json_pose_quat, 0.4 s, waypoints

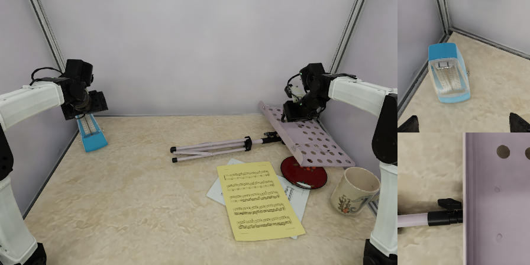R 507 -326 156, 50 15 -85, 18 -98 -7, 42. L 499 405 219, 67 30 -68, 43 -90 2, 82. Camera -181 6 666, 77 1 -64, 0 -100 -1
{"right": {"position": [0.507, -0.326, 0.156], "rotation": [0.057, -0.959, -0.075, -0.266], "gripper": 0.042}, "left": {"position": [0.499, 0.405, 0.219], "rotation": [0.079, -0.892, -0.204, -0.395], "gripper": 0.082}}

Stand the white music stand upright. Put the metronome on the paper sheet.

{"left": {"position": [0.506, 0.423, 0.231], "rotation": [0.106, -0.884, -0.219, -0.399], "gripper": 0.081}}
